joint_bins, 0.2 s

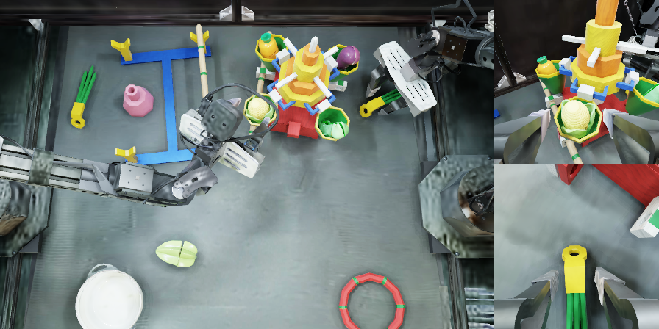R joints -66 1 45 23 47 72, 220 -296 29, -12 24 -96, 89 45 0, 37. L joints -3 16 20 89 51 -120, 144 -29 160, 75 -54 -38, -58 -82 3, 54. Camera -151 -21 908, 26 0 -97, 0 -100 0

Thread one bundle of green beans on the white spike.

128 128 128 128 128 128 151 126 126 129 126 129 129 227
